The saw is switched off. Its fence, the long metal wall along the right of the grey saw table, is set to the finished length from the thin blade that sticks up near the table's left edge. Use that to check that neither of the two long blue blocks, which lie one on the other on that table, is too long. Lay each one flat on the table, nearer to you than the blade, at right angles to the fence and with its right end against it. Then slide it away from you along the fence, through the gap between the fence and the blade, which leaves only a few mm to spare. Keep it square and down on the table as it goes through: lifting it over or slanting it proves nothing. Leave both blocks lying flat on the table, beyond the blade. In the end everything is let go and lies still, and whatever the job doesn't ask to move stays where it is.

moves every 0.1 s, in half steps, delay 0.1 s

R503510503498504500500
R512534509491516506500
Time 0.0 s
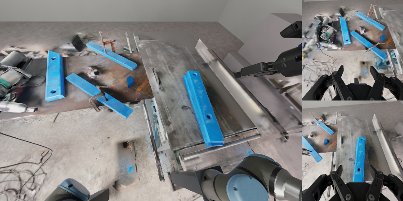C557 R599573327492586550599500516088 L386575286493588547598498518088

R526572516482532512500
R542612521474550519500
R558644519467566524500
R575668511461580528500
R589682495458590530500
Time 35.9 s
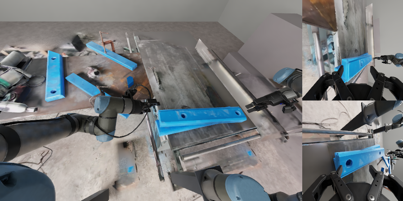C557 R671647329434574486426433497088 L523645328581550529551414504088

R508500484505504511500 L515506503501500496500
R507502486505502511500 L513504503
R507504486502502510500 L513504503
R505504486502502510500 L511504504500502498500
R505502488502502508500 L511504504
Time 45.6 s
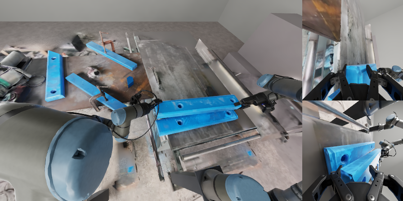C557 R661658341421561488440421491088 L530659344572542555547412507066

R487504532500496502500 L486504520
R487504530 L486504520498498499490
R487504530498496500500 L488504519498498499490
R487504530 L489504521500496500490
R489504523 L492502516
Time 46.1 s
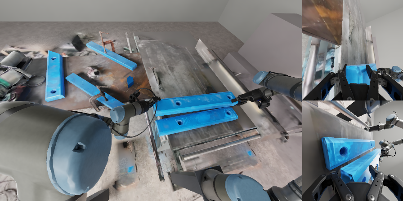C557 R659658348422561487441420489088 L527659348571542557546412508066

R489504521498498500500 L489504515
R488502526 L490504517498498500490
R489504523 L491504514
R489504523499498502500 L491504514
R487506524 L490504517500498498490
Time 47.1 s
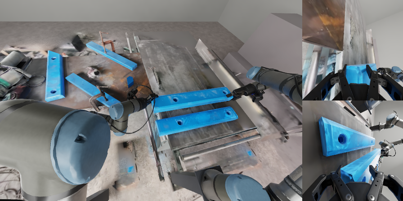C557 R655659359422560484441420487088 L523659354569542559546412509066

R491516521 L490512517500498500490
R493514522498498500500 L491512514
R494518520 L491514512
R496524517 L493516512500498500490
R495524514 L493516512
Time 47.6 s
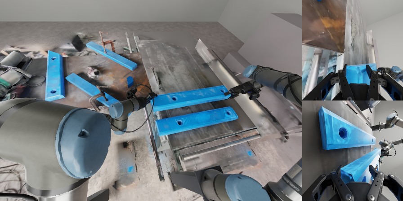C557 R654661364422560482441420486088 L522661357568542560546412510066

R498526509 L494518508
R499530504 L493522506
R499530504 L493520506
R500530502 L495520505
R502532500 L497520505
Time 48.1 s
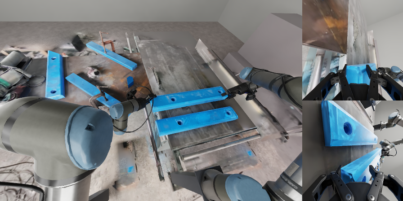C557 R653666366422560483441420486088 L521665358568542560546412510065

R502530500 L497522503
R501524498 L497514503
R501516498 L497510503
R506514499 L497508503
R508508498 L497506503
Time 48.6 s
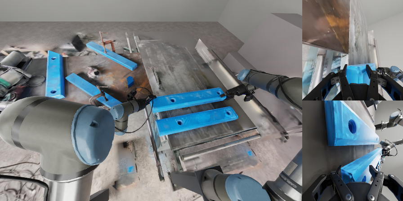C557 R654671366422560482441420486088 L521668358568542560546412510064

R508506500 L497502503
R508504500 L497502503
R508506500 L497502503
R510504500 L497502503
R508504500
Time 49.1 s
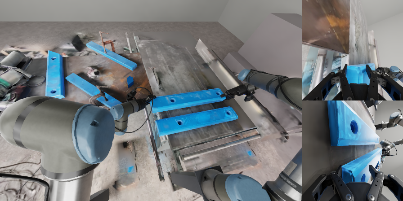C557 R655671366422560482441420486088 L521668358568542561546412510064

R508504500
R508504500
R508502500
R510498500
R510498498 L502500500500498500460
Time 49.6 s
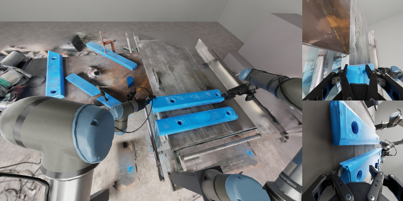C557 R657670367422560483441420486088 L521669358567542561546412510061

R507492496 L502500500500500500460
R503488497 L502500500500500500460
R503486495
R503484497
R503486497
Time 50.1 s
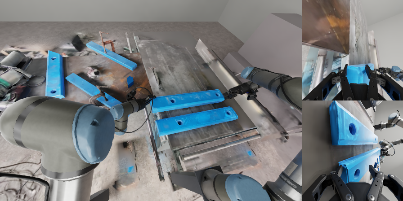C557 R658667367422560482441420487088 L521668358567542561546412510061

R501488498
R501490498
R501492498
R501492498
R501494498
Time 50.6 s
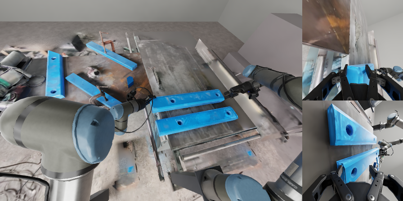C557 R658663367422560482441420487088 L521669358567542561546412510061

R501494498
R501496498
R501496498
R501496498
R501498498
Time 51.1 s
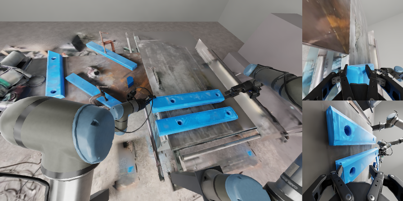C557 R658661367422560482441420487088 L521669358567542561546412510061

R501498498
R501498496
R501498496
R500498498
R500500498
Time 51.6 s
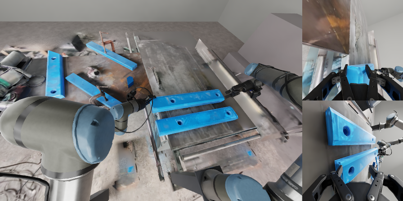C557 R658660367422560483441420486088 L521669358567542561546412510061

R501498498
R501498498
R501498498
R500498498
hold
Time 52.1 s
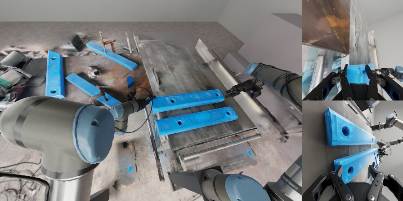C557 R658659367422560482441420487088 L521669358567542561546412510061

hold
R501504498
R501504498
R501504498
R501504498
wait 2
R498498499514488499500 L502500500
R493492497526480498500 L504500501
R488488495538472495500 L509500502
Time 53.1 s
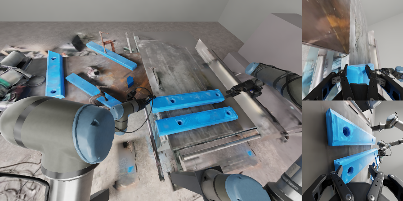C557 R658659366423561482442421481088 L521669358567542561546412510061

R488488495538474495500 L514500505
R488490493538472495500 L517500504
R486492495536472496500 L520500506
R486492493535470494500 L522500505
R486494493535470494500 L522500507
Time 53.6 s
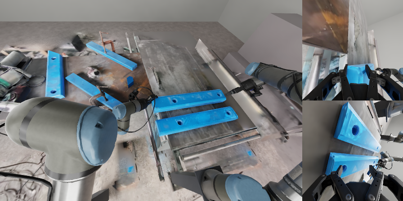C557 R655657365429569485447433448088 L525669359568542560546412510061

R486494491535468494500 L524502507
R484496493535468494500 L525502509
R486496493534468494500 L524502507
R486496493533468492500 L524500507
R486496491533468492500 L524500507
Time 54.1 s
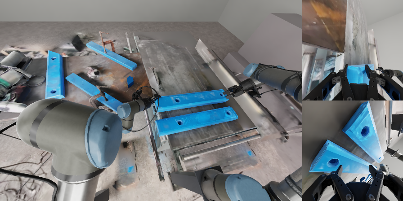C557 R652657363436575488460453421088 L530669360568542560546412510060

R484496492533466492500 L527500508
R486498491531466493500 L524500507
R486498493529466493500 L524500507
R486498493529466491500 L524500507
R486498493529464491500 L525500509
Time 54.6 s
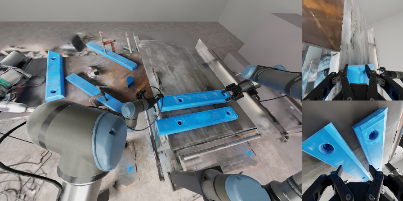C557 R649657361443582491481476405088 L536669362568542560546412510060

R486500491529464491500 L524500507
R486500491529464491500 L524502507
R486500491529464491500 L524502507
R486498493528462489500 L525500509
R486500493526462490500 L524500507
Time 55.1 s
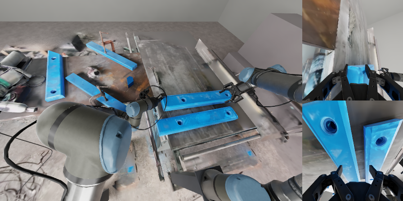C557 R646657359451587495508498400088 L542669363568542560546412510059

R486500493524462490500 L526500506
R486500491524462490500 L526500506
R488500491524460488500 L525500509
R488500491522460489500 L524500507
R486502493522460489500 L524500507
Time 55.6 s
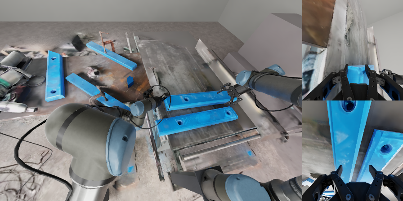C557 R643658357460591498538515409088 L548669364568542560546412510059

R486502493522460489500 L524500507
R486502493522460487500 L520500508
R488500493520460487500 L518500506
R486502493518460488500 L515500505
R486502491518460488500 L514500505
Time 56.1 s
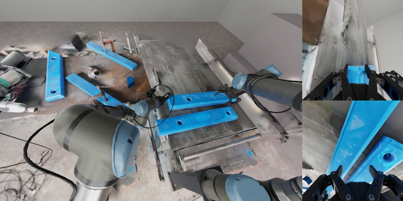C557 R640659355468595501565523428088 L553669366568542560546412510058

R486502491518458488500 L509500504
R488502493517458486500 L507500503
R488504493517458486500 L504500501
R486504493515460486500
R486504493513460487500
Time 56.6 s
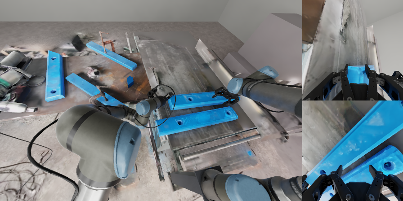C557 R637660353478597505587522456088 L555669366568542560546412510058

R491500496508472490500
R493502496508476490500
R493500496508476492500
R491502496510472489500
R493502497508474490500 L499498502500498500530
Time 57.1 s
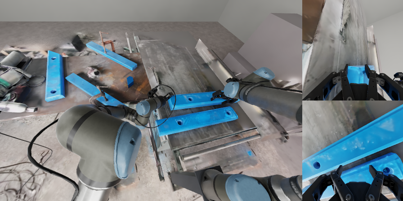C557 R635661352484598508596517478088 L555669366567542561546412510058

R493504497506476490500 L499498502500498500530
R493502497506478492500 L498500500500500500530
R493500497504480493500 L500498500500500500524
R500500500500500500500 L500500500500500500510
R500500500500500500500 L500500500
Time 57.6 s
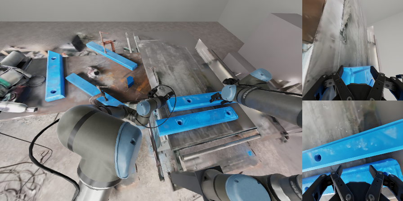C557 R634662351489599510599511495088 L555669366567542561546412510088

L500508500
L500508500
L500508498
L500508498
L498506499
L498506499
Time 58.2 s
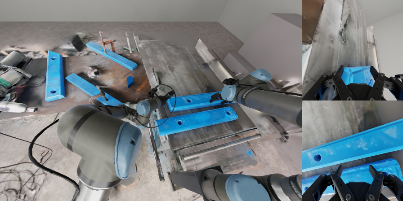C557 R634662351489599510599512494088 L555669367567542561546412510088

L498504499
hold
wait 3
R500506498501488496500 L494500499
R499514494504478491500 L489498496
R498518492505470488500 L481494496
